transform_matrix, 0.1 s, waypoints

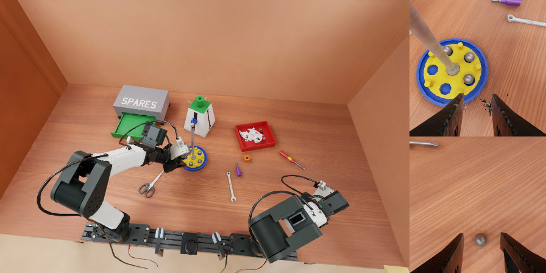R 174 -459 51, 49 -32 -81, -55 -84 -1, 39. L 288 60 82, 24 -62 -74, -93 -37 1, 28. Camera -132 -47 920, 55 3 -83, 9 -100 2
right matrix: 0.679 -0.547 0.491 0.174 -0.447 -0.837 -0.315 -0.459 0.583 -0.005 -0.812 0.051; gripper: 0.039
left matrix: 0.286 -0.927 0.242 0.288 -0.687 -0.374 -0.624 0.060 0.669 0.012 -0.743 0.082; gripper: 0.028

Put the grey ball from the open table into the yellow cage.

right matrix: 0.685 -0.535 0.494 0.173 -0.436 -0.845 -0.310 -0.459 0.583 -0.003 -0.812 0.051; gripper: 0.040
left matrix: 0.276 -0.930 0.243 0.291 -0.681 -0.367 -0.634 0.060 0.679 0.009 -0.734 0.084; gripper: 0.027
